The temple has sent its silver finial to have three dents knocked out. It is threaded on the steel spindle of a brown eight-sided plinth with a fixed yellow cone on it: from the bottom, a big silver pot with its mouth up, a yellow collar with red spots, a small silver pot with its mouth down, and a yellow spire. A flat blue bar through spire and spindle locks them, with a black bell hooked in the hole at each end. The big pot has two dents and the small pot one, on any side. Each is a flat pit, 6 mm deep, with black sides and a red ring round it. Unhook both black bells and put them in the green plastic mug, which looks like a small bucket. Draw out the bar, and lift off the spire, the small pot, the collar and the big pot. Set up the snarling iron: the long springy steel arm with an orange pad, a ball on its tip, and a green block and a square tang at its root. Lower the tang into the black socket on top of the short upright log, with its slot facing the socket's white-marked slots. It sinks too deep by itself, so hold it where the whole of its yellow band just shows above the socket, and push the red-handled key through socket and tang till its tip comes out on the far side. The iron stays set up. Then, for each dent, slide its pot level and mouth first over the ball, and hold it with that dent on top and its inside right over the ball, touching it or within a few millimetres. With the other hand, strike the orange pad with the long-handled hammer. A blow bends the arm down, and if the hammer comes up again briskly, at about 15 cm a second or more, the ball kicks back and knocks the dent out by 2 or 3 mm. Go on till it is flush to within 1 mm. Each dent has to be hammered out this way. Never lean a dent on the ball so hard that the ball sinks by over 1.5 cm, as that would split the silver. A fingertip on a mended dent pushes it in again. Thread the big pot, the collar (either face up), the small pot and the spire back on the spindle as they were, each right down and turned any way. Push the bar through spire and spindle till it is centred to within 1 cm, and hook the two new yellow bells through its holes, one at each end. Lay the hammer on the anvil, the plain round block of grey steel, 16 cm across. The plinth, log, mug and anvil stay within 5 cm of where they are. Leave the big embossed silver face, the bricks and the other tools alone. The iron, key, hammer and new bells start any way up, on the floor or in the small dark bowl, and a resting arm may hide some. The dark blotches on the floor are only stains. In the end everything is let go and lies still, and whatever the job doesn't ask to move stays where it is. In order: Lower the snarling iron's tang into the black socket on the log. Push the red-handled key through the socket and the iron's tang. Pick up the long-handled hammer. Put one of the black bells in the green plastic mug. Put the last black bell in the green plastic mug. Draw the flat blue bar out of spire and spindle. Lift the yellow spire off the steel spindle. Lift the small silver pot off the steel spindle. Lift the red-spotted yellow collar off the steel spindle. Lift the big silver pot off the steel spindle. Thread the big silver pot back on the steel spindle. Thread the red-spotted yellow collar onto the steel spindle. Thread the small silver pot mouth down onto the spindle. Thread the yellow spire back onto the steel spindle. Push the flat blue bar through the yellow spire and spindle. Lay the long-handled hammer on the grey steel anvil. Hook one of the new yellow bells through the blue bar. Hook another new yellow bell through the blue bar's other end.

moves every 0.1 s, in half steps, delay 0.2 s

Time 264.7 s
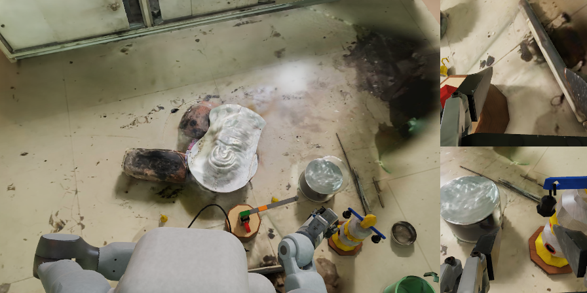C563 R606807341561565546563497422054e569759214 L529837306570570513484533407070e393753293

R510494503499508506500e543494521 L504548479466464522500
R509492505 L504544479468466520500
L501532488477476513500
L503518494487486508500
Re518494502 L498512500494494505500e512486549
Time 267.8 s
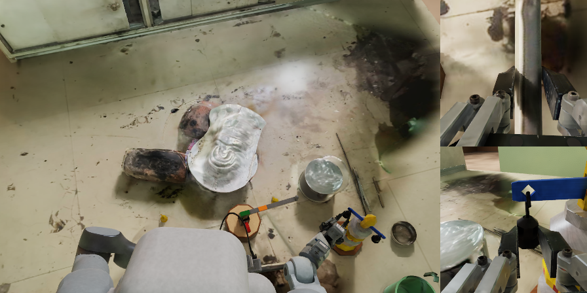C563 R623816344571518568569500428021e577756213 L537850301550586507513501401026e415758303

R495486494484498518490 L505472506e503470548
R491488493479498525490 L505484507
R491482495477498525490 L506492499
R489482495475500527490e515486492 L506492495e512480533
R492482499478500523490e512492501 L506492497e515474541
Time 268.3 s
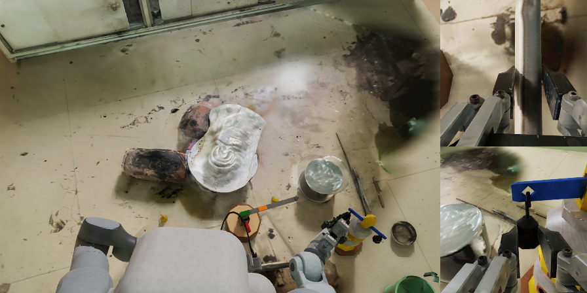C563 R622817342565543563570499428021e581752211 L537847302549587508513502401026e415755308

R496480502484500520490 L506492503
R505484509491500511490 L504496500
R514482517 Le514476535
R512492513 Le519470542
R511496509 L499500506
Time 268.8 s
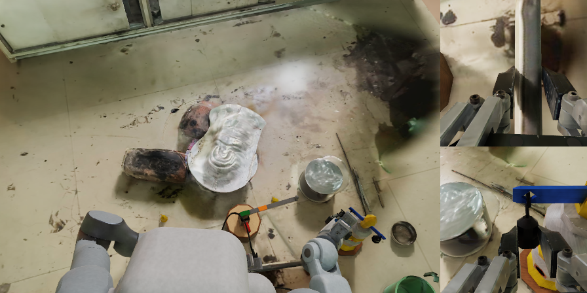C563 R621814343558559556570500428021e585751212 L538846301550586507513500401026e416752312

R511498509 L494502505
R511498511 L496502500
R513496509 L496502502e518472534
R509496505 Le518474532
R504498502 L500500504
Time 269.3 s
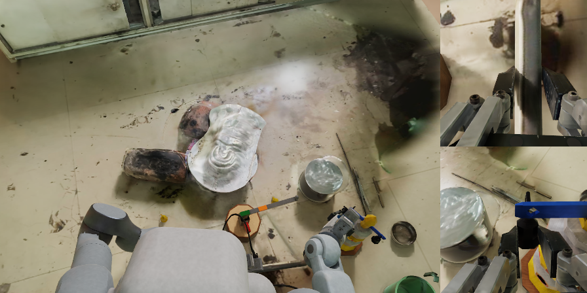C563 R624814345558559556569500428021e586751214 L537846301550586507514500401026e419749316

hold
hold
hold
hold
hold
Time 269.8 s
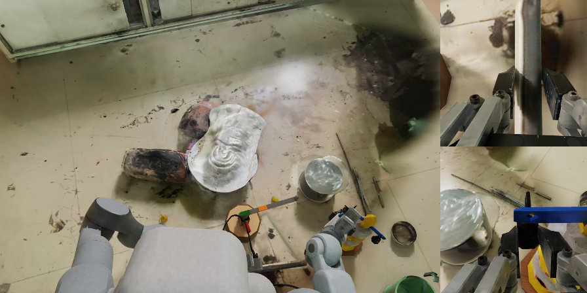C563 R624814345558559556569500428021e586751214 L537846301550586507513501401026e420747319

hold
hold
hold
R487500514 L504492500504504496490
R477500525 L508484497509508493490
R457502531 L515466492520518486490
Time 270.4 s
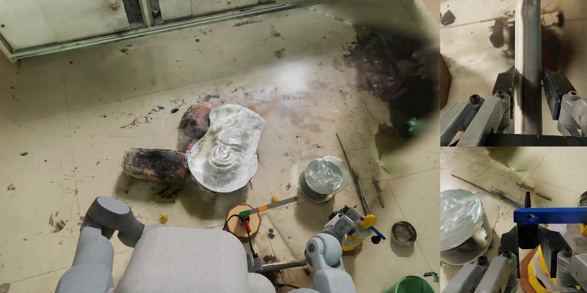C563 R624813346558559556569499428021e585752215 L538845301551585508512502401026e421746320

R449504530 L523452487528524479490e501474524
R430502490 L526442483533530474490e501472526
R421500447500502502490 L530436482539534471490
R453500403498516514490 L530434478539534471490
R493492382497528523490 L530434480539534473490
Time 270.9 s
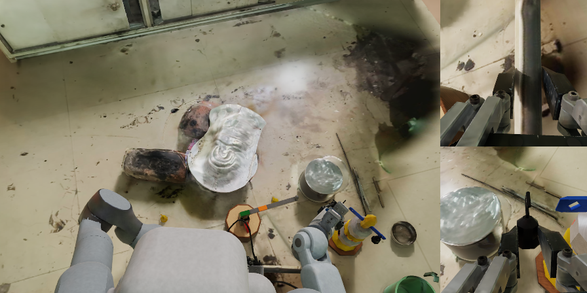C563 R611813346559559555569499427021e580755215 L545832300570569516493529405026e421741325

R534480377497534523490 L529434487539534473490e497482512
R544482378495536525490 L528434495539534471490e493484511
R565488382495538523490e453478445 L521438504539532471490
R574494387495538523490e459482456 L520438514541532471490
R586502389495538523490 L520438520541532471490
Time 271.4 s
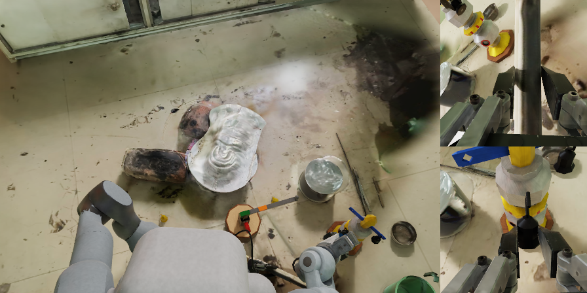C563 R617813315556575535544509410021e572749200 L553814296590542511479565427026e422735329

R595504397495538523490 L519440522541532473490e496474515
R601514400493538523490 L514446533541530473490e487478512
R606518403493538523490e535488504 L509448547539528471490
R613524415493538523490e560484515 L497464563541530471490
R622528420490538521490 L487480566543530471490
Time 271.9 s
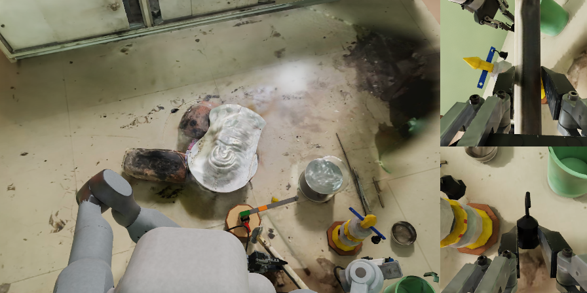C563 R638816290544589514510511401021e572747197 L558798300599515491483591463026e423728334

R623536432493540523490 L480502569539526475490e502504498
R622540444493540525490e599476553 L478508569535524476490e501518492
R615554451493536523490e607462556 L485508560524514481490
R609566449490532519490 L493508543517506490490
R554596464494520515490 L498500516507504495490
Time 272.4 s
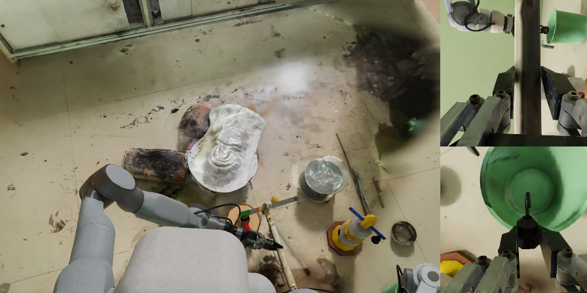C563 R669825275526597498476504403021e589744207 L553796313595499468500600496026e425726336

R516608482497508506490e522502534 L499498506e485516490
R490614487e509506525 Le478520486
R496602486 L501494508
R495592491 L500496504
R493586491
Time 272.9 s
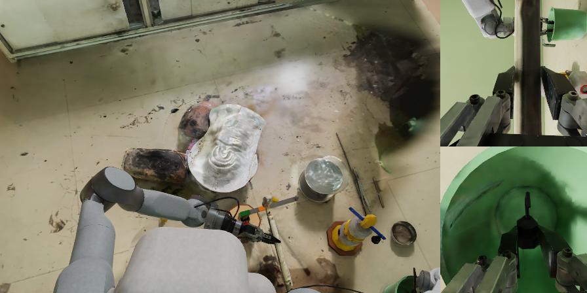C563 R676849272520598494468501405021e599743219 L553796315594499466501600500026e425728335

R493564491
R493544493 Le483516488
R495522494 Le483516488
R494510497
R494506497
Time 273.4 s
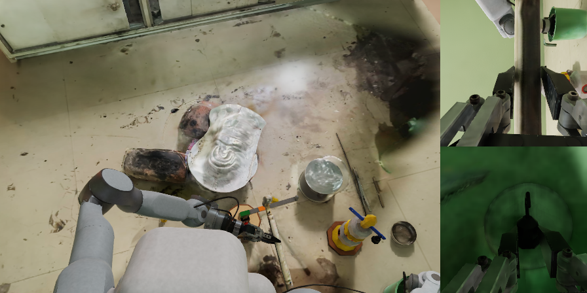C563 R676862271519598493467500406021e599747225 L552796315594498467502600500026e423729334

R494506497
R496506496
R496504496
R496502498
hold
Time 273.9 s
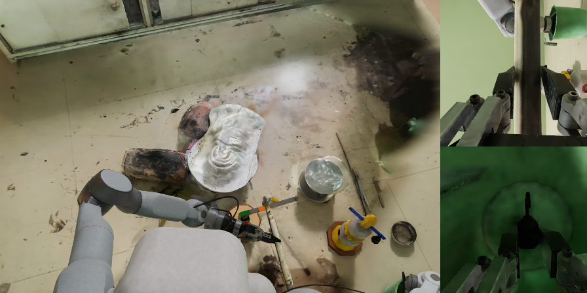C563 R676863271519598493467500406021e599747226 L553796315594498467502600500026e423730333

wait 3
R500500498500500500516
R500500498500500500516
R500500500500500500514
R500500502500500500505
hold
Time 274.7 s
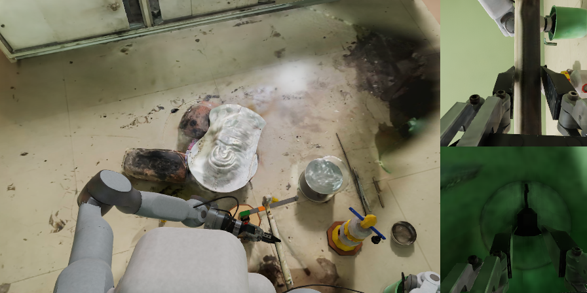C563 R675863271519598493467500405035e598747225 L553796315594498467502600500026e423730333

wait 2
R500484500
R500468500
R504432502
R506404503
R511386507
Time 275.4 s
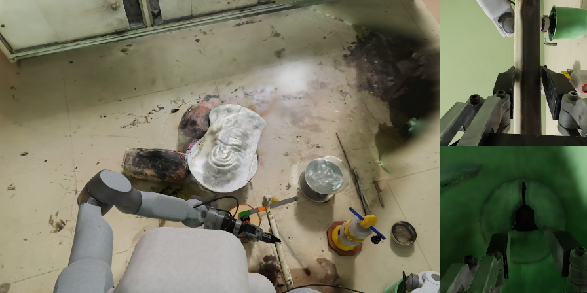C563 R674857270518598492467498406035e598745222 L553796315594498467502600500026e423730333

R507382509
R496388519503490492519
R488394532504482485519e506450443
R458424553506464479513e495452436
R443446567505450471500
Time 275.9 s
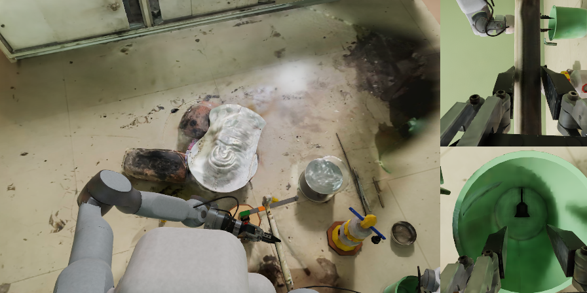C563 R673830273523597495472501404051e598738210 L553796315594498467502600500026e423730333

R422462577507446471500
R420464578509446471500
R420464578509446471500
R420466574507446473500
R418466574507446473500
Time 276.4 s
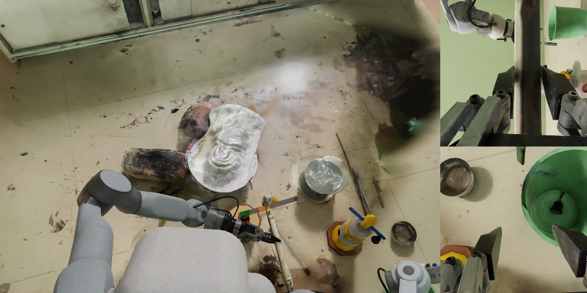C563 R660818291548586516519508402054e595729197 L553796315594498467502600500026e423730333

R420466574507448471500
R423472567505452475500
R429474563505454477500
R450482542502468484500
R467492524501482492500e504492500
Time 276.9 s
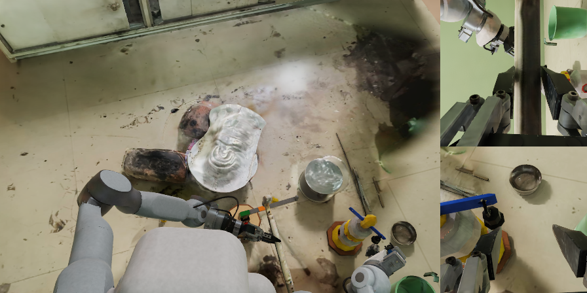C563 R642808310555570545562502422054e595722192 L553796315594498467502600500026e423730333

R485494514502492496500e498500498
R492500503
hold
hold
hold
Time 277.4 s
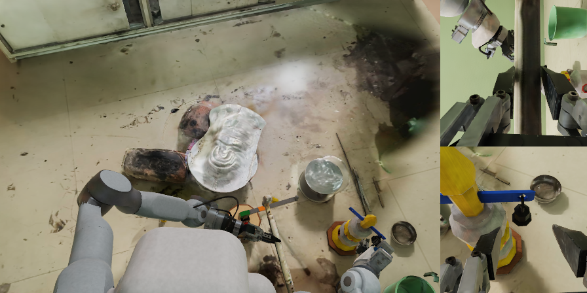C563 R638807313554568549568499427054e596721193 L553796315594498467502600500026e423730333

R505506507500498500477
R510514515500498500477
R520524520500498500484
R525532523
R529534521
R527532521
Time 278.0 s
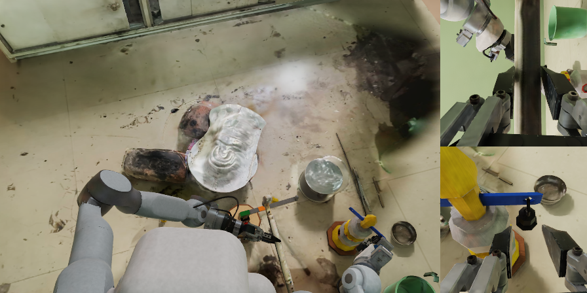C563 R640812317553568551569500428032e598723196 L553796315594498467502600500026e423730333

R522526518
R520522514
R513512507
R508504501
R502500502500500500468
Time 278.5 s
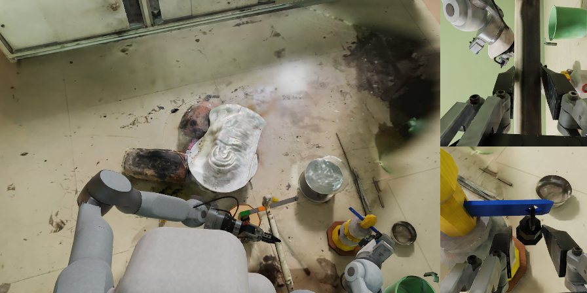C563 R645817321553568550569500427032e600727201 L553796315594498467502600500026e423730333

R502500502500500500468
R502500502500500498480
R502500500500500498480
R502500500500500500480
R504496502504500496490
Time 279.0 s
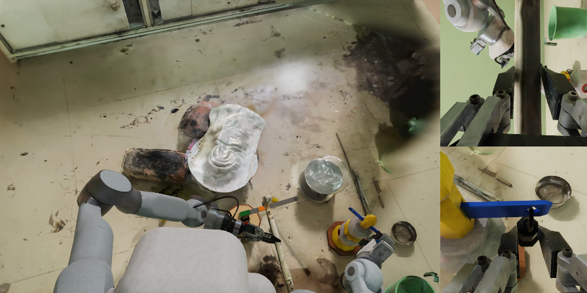C563 R645818321553568550569500427021e600727201 L553796315594498467502600500026e423730333

R507494505509500489490
R506498503518500482490
R506502503524502477490
R504508502523502475490
R504506504523500475490
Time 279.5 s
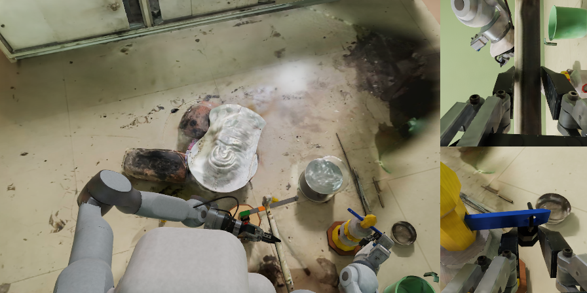C563 R647815323562553558569500427021e596731200 L553796315594498467502600500026e423730333

R506506501524502477490
R506506501524502477490
R498506496514502484490
R490508487507502491490
R486500487
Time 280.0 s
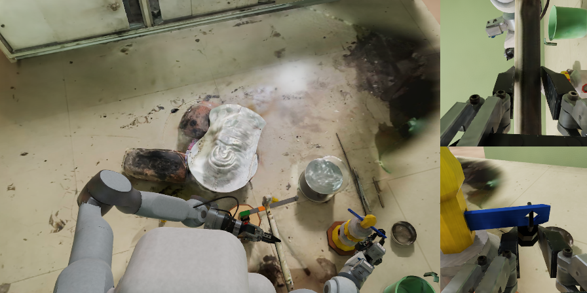C563 R648814324570527566569500427021e588739200 L553796315594498467502600500026e423730333

R486502485
R488498487
R489498491
R489498491e484500488
R487498489e482500486
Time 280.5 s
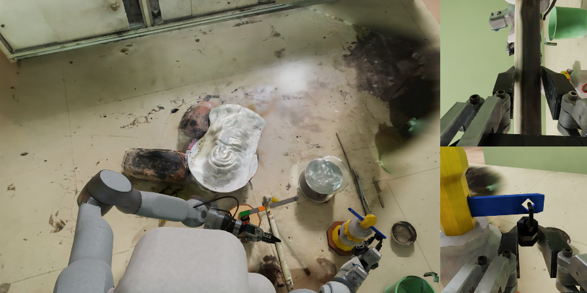C563 R646814322571524566568500427021e585740199 L553796315594498467502600500026e423730333

R489498489
R496498496
R498498498
hold
hold
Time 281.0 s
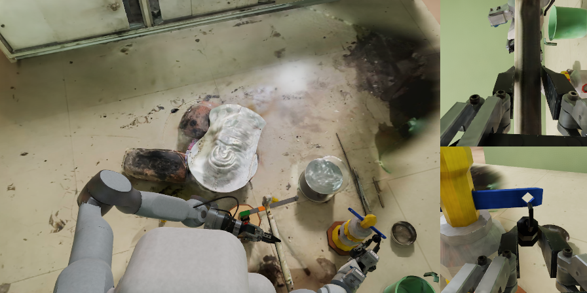C563 R644814320571524566568500427021e583739196 L553796315594498467502600500026e423730333

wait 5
R492498487
R485498474
R488506449497506510490
R494508432496514519490
R517508436493524529490e484472468
R536510446492532539490e492482479
R550500458492536539490
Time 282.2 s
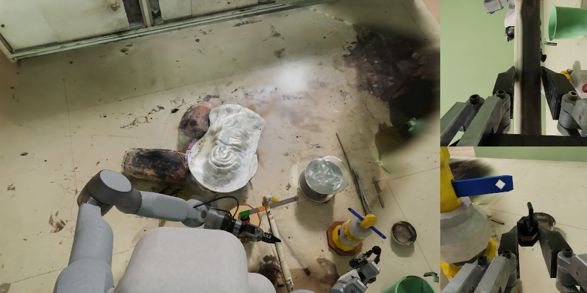C563 R643817306574537557559506420021e581735191 L553796315594498467502600500026e423730333

R552502458493536541490
R554500460493534541490
R559500457492536539490
R560500459492536539490
R562502461493536541490
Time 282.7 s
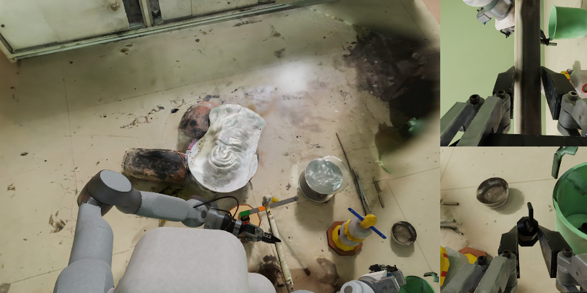C563 R655821291566570527523515404021e583733191 L553796315594498467502600500026e423730333

R565504456491536541490
R567506452490538539490
R567508450490538539490e548520565
R565512450491538541490
R556536459492532533490
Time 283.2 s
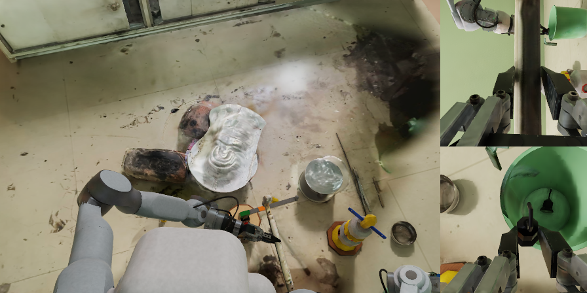C563 R668824279538593502485508401021e592737202 L553796315594498467502600500026e423730333

R546560466493526523490
R517586476496514515490e531498541
R505594489498504504490e515502528
R499596490
R495594494
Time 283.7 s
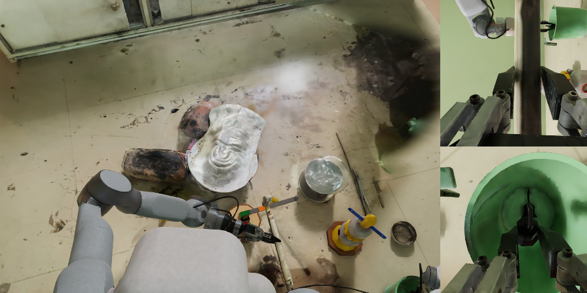C563 R676840273520598493468500405021e601739216 L553796315594498467502600500026e423730333

R496584496
R496574496
R498552498
R498538496
R493526493
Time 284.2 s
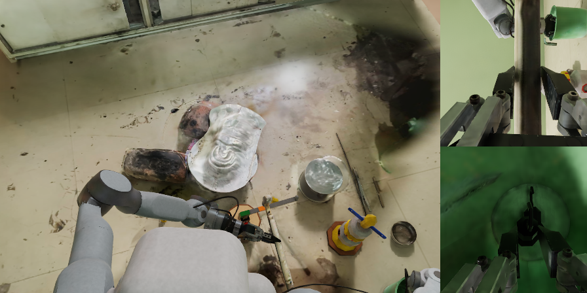C563 R677858273521598494467501405021e601744223 L553796315594498467502600500026e423730333

R489516489
R487514489
R487514489
R484514488
R484514488
R484514488
R484514488
R484512488
R484512488
R487514489
R487512491
R487512491
R487512491
R487512491
R487512491
R487512491
R487512491
R487512491
R487512489
R487512489
R487512491498500504516
R487512491498500504516
R489510491498500502513
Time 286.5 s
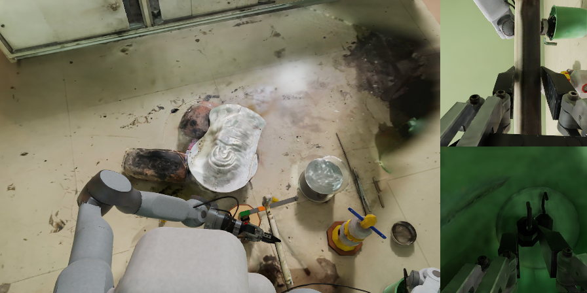C563 R677860273521598494467501405022e601745225 L553796315594498467502600500026e423730333

R504496502
R506494503
R504496504
R504496504
R502480504
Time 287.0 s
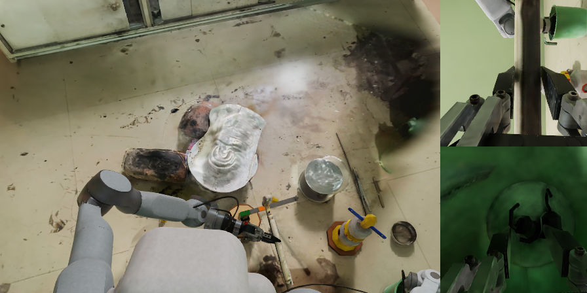C563 R675861272519598493467499406035e601745224 L553796315594498467502600500026e423730333

R502462502
R502426502
R502398502
R507382507
R503380508
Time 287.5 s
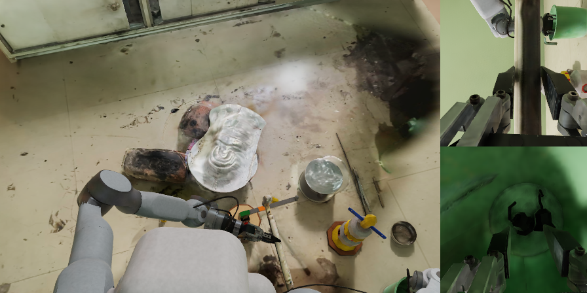C563 R675848271519598492467499406035e600741218 L553796315594498467502600500026e423730333

R490396519516498496513
R478412533529496491513
R454444541545494489509e427500412
R444462555557494485500e401512413
R437472551559494485500
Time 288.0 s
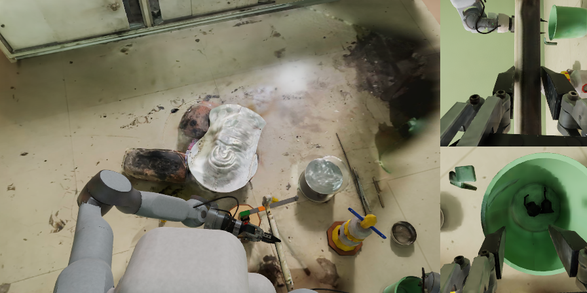C563 R672825279524596513469520407047e592737204 L553796315594498467502600500026e423730333

R436472556561494485500
R436472556561494485500
R436474554561496487500
R438476553561496487500e429498474
R436480556561494487500e452496481
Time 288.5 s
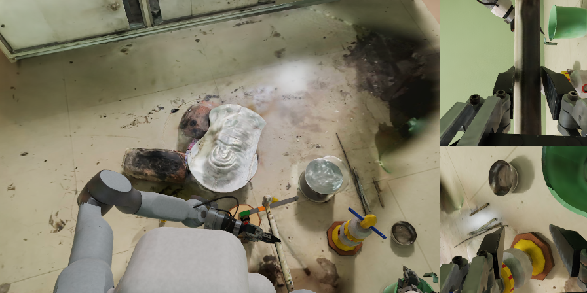C563 R657817294535569563481571432047e566742190 L553796315594498467502600500026e423730333

R435488546557494487500
R433492546557496489500
R439490547555496492500e493530527
R445492545551496492500e520526532
R461504529534496494500
